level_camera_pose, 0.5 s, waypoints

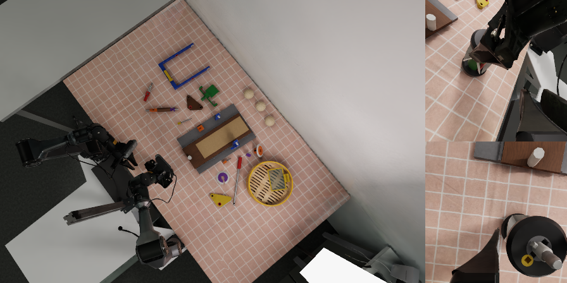R -225 1281 46, 26 94 23, 69 -2 -72, 86. L -351 1219 68, 52 61 -60, -41 -44 -80, 17. Camera 1400, 0 99 14, 100 0 0
R444820262526594523569498428086 L412805267552561440459456420017

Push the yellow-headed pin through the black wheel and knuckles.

R445812260526594523567499426086 L415805270554563444464458417017
